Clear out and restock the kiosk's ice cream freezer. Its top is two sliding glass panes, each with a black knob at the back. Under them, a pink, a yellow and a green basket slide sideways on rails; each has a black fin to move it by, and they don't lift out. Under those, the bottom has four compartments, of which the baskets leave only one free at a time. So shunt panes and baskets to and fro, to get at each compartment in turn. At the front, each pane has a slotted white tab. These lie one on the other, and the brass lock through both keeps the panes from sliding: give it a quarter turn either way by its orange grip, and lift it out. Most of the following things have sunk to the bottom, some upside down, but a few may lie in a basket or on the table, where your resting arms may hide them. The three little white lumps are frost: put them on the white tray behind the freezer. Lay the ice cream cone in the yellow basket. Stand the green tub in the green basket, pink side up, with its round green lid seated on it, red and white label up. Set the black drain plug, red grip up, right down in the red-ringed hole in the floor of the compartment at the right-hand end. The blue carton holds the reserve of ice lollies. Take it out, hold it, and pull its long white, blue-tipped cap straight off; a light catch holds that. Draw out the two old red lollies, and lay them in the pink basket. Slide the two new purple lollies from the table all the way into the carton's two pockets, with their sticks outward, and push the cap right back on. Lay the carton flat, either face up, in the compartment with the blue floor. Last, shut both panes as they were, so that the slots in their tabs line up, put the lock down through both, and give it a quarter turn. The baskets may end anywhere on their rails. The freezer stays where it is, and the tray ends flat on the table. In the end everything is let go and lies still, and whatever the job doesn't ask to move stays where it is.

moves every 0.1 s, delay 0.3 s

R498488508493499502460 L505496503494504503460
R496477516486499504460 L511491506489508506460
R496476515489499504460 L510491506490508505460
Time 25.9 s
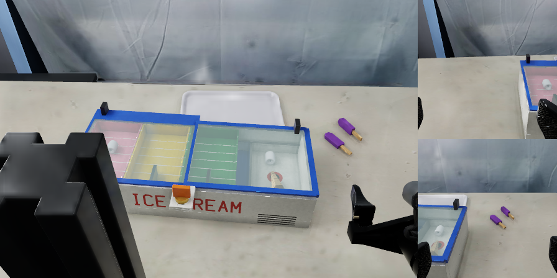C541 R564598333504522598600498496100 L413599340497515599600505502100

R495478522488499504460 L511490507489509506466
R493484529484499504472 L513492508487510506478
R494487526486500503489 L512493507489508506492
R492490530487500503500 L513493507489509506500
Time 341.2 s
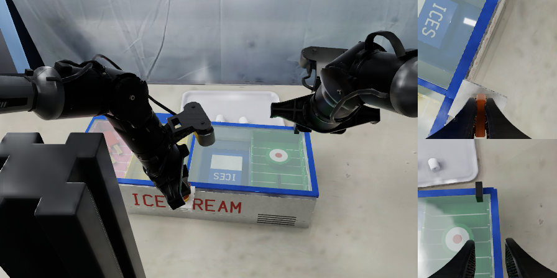C541 R546602375507583556599501487025 L489619353532594508528499404008

L499500496497524501493
L499500497497516500493
L500500497497508500493
L500500498497503500493
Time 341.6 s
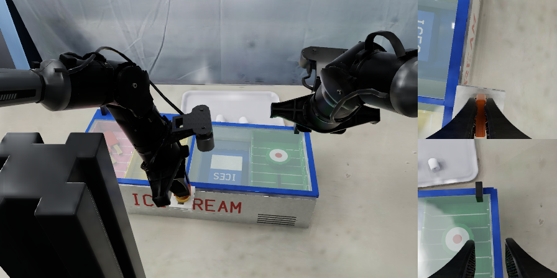C541 R546602375507583556599501487025 L489619353532595500501500400008

L500500498
L500500498
L500500498
L500500498
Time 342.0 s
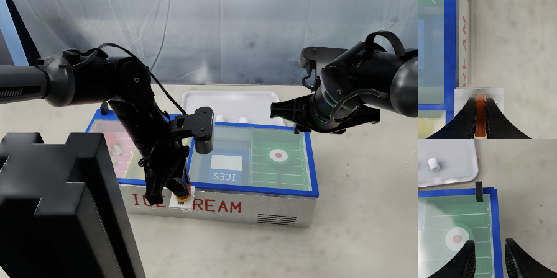C541 R546602375507583556599501487025 L489619354531595497491500400008

L500500498
L500500498
hold
hold
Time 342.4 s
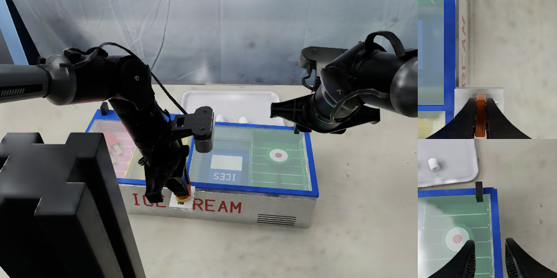C541 R546602375507583556599501487025 L489619354531595495491498400008

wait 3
L500500499500500500521
L500500499500500500521
L500500500500500500515
hold
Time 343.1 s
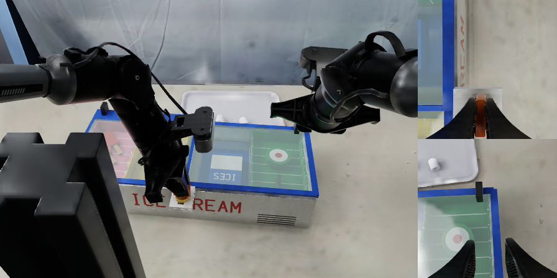C541 R546602375507583556599501487025 L489619353531595494491497400010

L501498501
L501498501
hold
L500485499
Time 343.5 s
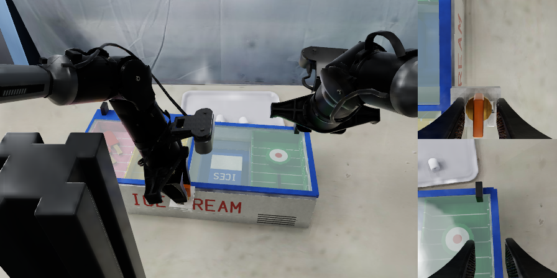C541 R546602375507583556599501487025 L489619353531595493490496401027

L500472497
L488468493
L475469490502499499500
L463478489503500499500
L460488489
L464493490
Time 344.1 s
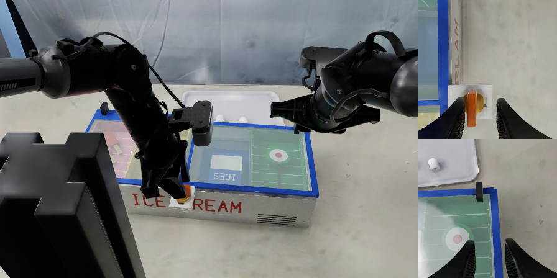C541 R546602375507583556599501487025 L488613351531595492490495401027

L477495493
L481495494
L482496494
L482496494
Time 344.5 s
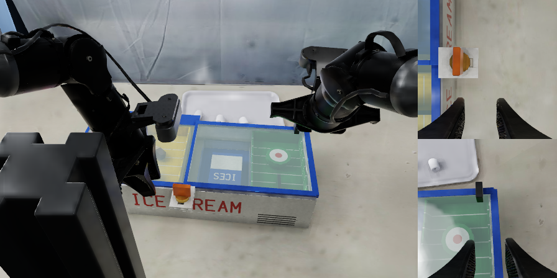C541 R546602375507583556599501487025 L477609348532595494491497400027

L485496495
L488496495
L489496496
L490496496
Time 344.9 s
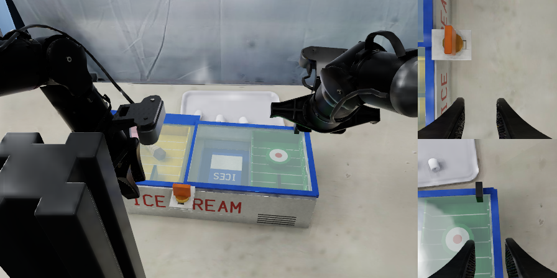C541 R546602375507583556599501487025 L471609347532595494491497400027

L490496496501500499500
L490496496
L493497497
L496497498
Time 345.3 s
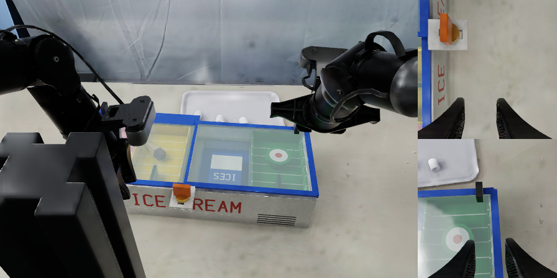C541 R546602375507583556599501487025 L468608346532595495490497400027

L498497498
L498497498
L498497498
L499498499
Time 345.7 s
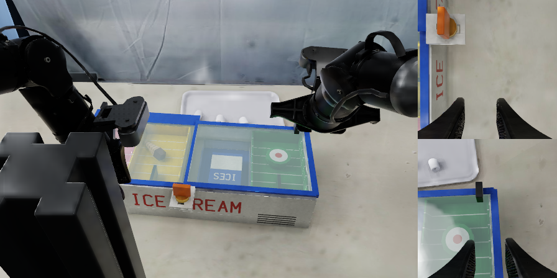C541 R546602375507583556599501487025 L466608345532595495490498400027

hold
hold
hold
hold
